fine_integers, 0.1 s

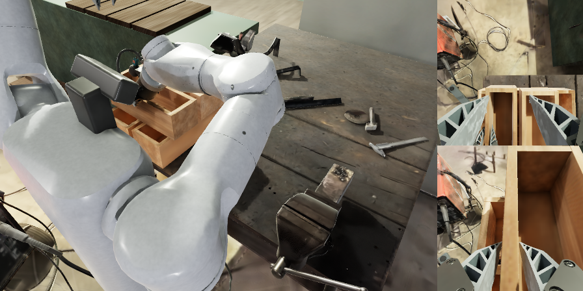R 316 345 162, -2 62 -79, 100 4 0, 21. L 383 504 404, -1 24 -97, 100 4 0, 50. Camera -103 -355 706, 55 48 -68, 66 -76 0
31578,34461,16228,-17980,-18680,-6239,2086,38274,50377,40387,-20496,-21362,-2513,4998

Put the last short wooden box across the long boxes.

31522,33344,17654,-18061,-18744,-6111,4986,38277,50372,40406,-20489,-21362,-2525,5016
